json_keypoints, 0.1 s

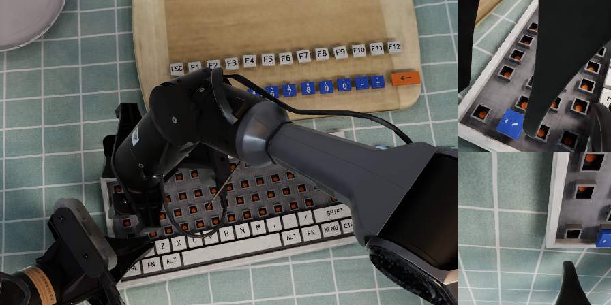R 252 147 55, -10 48 -87, -98 -17 2, 43. L 192 123 31, 45 -69 -57, -84 -54 -1, 0. Camera 12 5 872, 33 1 -94, -3 -100 -3
{"right": {"points": [264.4, 89.6, 159.8, 282.9, 152.3, 54.3, 220.9, 141.3, 55.7]}, "left": {"points": [137.8, 205.5, 99.6, 183.1, 117.5, 31.1, 199.9, 128.3, 31.2]}}

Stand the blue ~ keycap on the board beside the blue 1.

{"right": {"points": [254.5, 92.7, 148.1, 273.8, 155.4, 42.6, 210.5, 144.6, 44.2]}, "left": {"points": [136.3, 207.0, 96.2, 179.2, 121.1, 23.5, 196.1, 131.8, 23.6]}}
